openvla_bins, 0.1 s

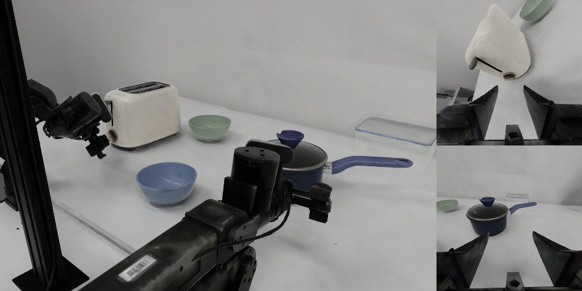R 139 70 666, 56 -13 82, 83 18 -53, 88. L -317 -34 1009, 20 7 98, 52 84 -16, 52. Camera 433, 0 -92 -38

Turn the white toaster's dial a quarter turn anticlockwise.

128 128 128 128 128 128 255 127 127 129 128 128 128 152
